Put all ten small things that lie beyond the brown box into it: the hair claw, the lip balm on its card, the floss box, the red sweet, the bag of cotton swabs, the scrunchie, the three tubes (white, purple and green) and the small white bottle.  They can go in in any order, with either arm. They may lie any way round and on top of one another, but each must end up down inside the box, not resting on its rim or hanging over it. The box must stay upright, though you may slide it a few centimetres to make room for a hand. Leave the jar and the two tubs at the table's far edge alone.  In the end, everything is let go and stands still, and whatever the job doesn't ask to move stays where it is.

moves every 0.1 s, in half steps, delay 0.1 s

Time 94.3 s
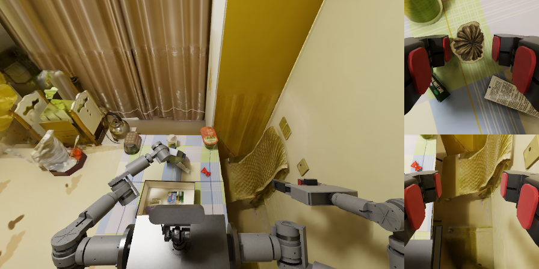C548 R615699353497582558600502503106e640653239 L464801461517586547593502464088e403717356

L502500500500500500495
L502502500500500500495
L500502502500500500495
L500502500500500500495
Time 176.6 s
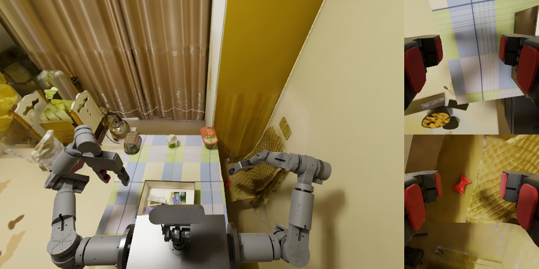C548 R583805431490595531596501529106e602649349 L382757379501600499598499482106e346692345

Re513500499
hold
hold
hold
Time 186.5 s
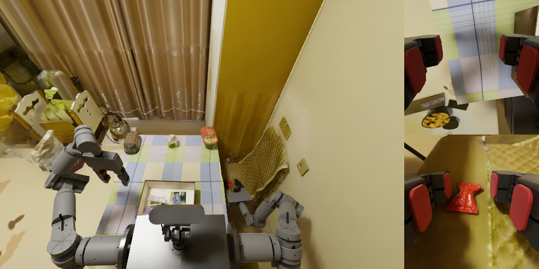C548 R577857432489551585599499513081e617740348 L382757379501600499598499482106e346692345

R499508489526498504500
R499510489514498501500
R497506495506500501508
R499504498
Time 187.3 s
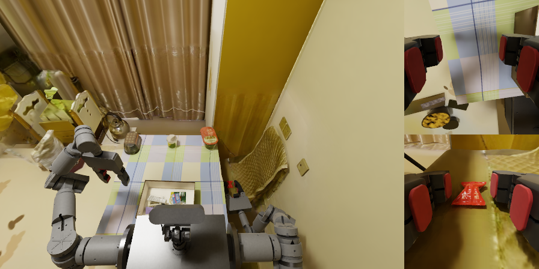C548 R576859430487536593599500514079e610756336 L382757379501600499598499482106e346692345

R500498502502500500507
hold
hold
R498500500500500500507
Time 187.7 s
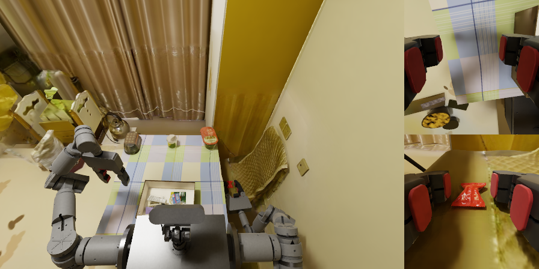C548 R576859431487535593599500514086e610756336 L382757379501600499598499482106e346692345

hold
hold
R502500500500500500508
hold
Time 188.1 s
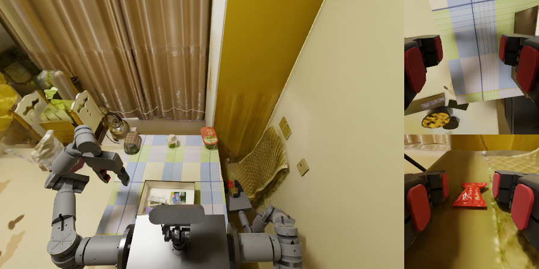C548 R576859431487535593599500514078e609756336 L382757379501600499598499482106e346692345

hold
R500500500500500500507
hold
hold
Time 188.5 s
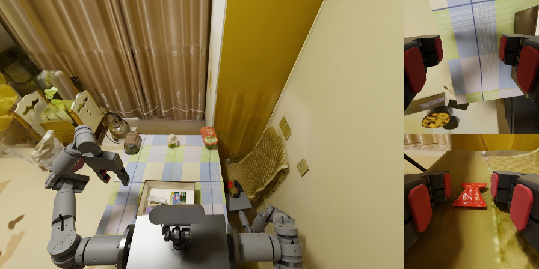C548 R576859431487535593599500514074e609756336 L382757379501600499598499482106e346692345

R500500500500500500509
hold
hold
R500498500500500500508
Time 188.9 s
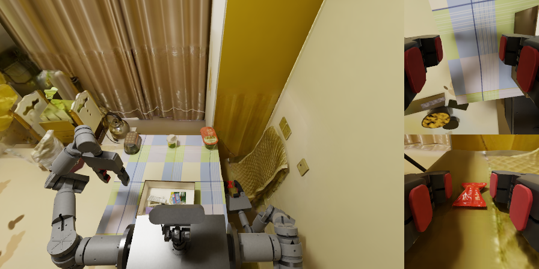C548 R576859431487535593599500514080e609756336 L382757379501600499598499482106e346692345

hold
hold
R500500500500500500509
hold
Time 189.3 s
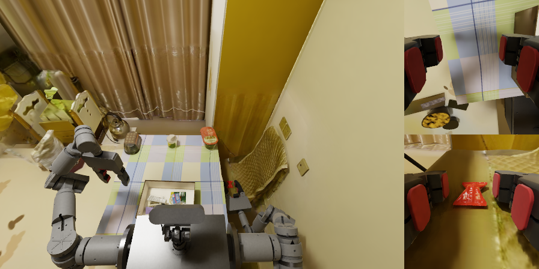C548 R576859430487535593599500514082e609756336 L382757379501600499598499482106e346692345

hold
R500502500500500500510
hold
hold
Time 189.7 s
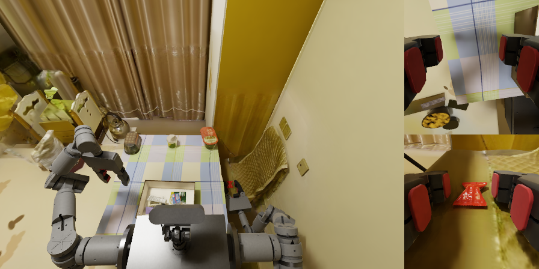C548 R576859430487535593599500514076e609756336 L382757379501600499598499482106e346692345

R500500500500500500510
hold
hold
R500500500500500500511
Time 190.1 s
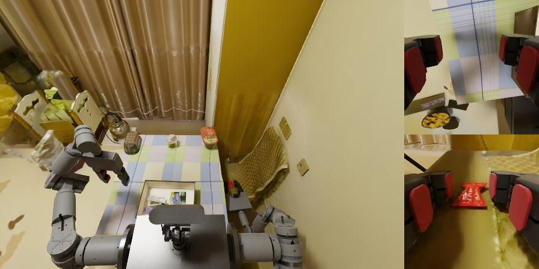C548 R576859431487535593599500514078e609756336 L382757379501600499598499482106e346692345

hold
hold
R500500500500500500510
hold
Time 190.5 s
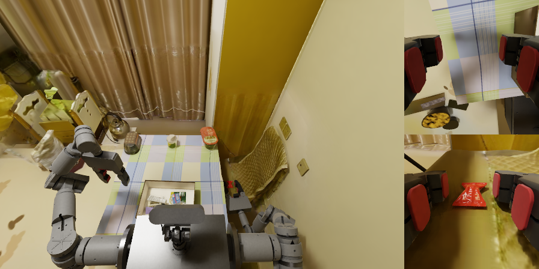C548 R576859431487535593599500514084e609756336 L382757379501600499598499482106e346692345

hold
R500500500500500500511
hold
hold
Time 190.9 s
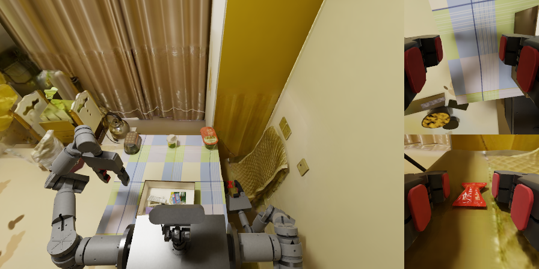C548 R576859431487535593599500514077e609756336 L382757379501600499598499482106e346692345

R498500500500500500510
hold
hold
R500500500500500500509
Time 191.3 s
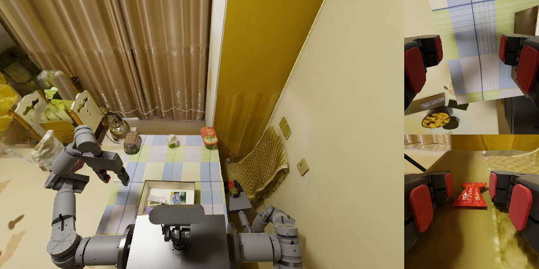C548 R576859431487535593599500514078e609756336 L382757379501600499598499482106e346692345

hold
hold
R500500500500500500508
hold
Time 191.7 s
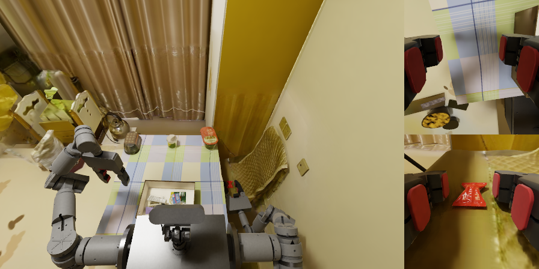C548 R576859431487535593599500514085e609756336 L382757379501600499598499482106e346692345

hold
R500500500500500500507
hold
hold
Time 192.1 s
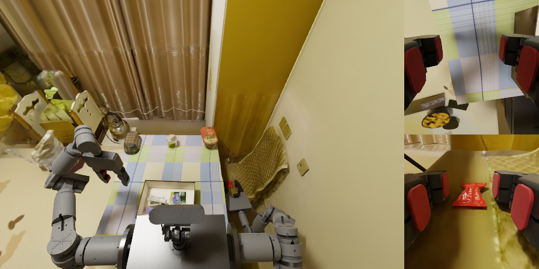C548 R576859431487535593599500514072e609756336 L382757379501600499598499482106e346692345

R500500500500500500507
hold
hold
R500500500500500500507
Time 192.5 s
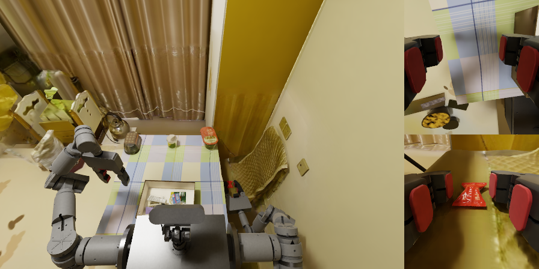C548 R576859431487535593599500514078e609756336 L382757379501600499598499482106e346692345

hold
hold
R500500500500500500506
hold
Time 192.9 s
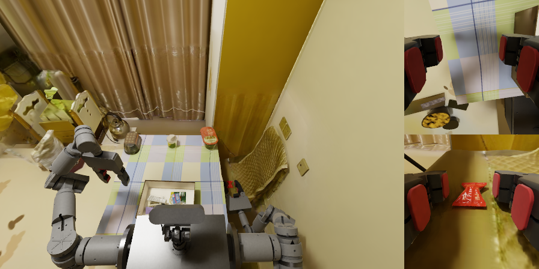C548 R576859431487535593599500514085e609756336 L382757379501600499598499482106e346692345

hold
R500500500500500500507
R500500500500500500505
hold
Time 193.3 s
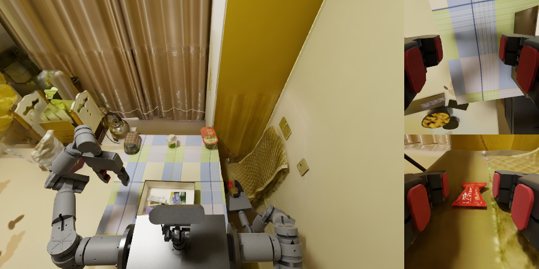C548 R576859431487535593599500514079e609756336 L382757379501600499598499482106e346692345

R500500500500500500506
R500500500500500500505
hold
R500500500500500500505
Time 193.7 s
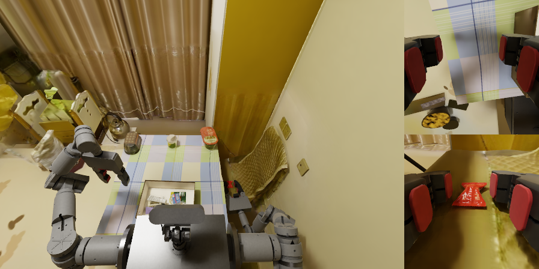C548 R576859431487535593599500514078e609756336 L382757379501600499598499482106e346692345

R500500500500500500505
hold
R502500500500500500506
R500500500500500500507
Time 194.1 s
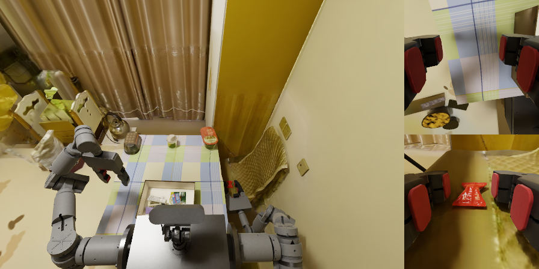C548 R576859431487535593599500514083e609756336 L382757379501600499598499482106e346692345

hold
R500500500500500500506
R500500500500500500507
hold
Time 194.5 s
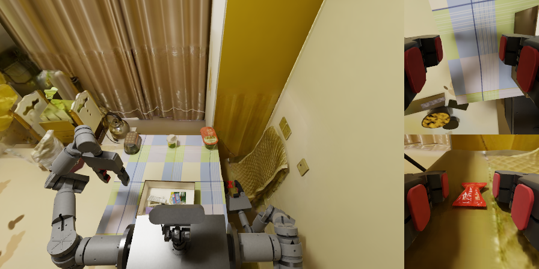C548 R576859431487535593599500514074e609756336 L382757379501600499598499482106e346692345

R500500500500500500505
R500500500500500500507
hold
hold
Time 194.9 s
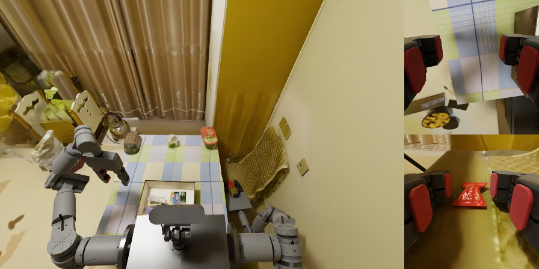C548 R576859431487535593599500514079e609756336 L382757379501600499598499482106e346692345

R500500500500500500507
hold
R500500500500500500505
R500498502500500500507
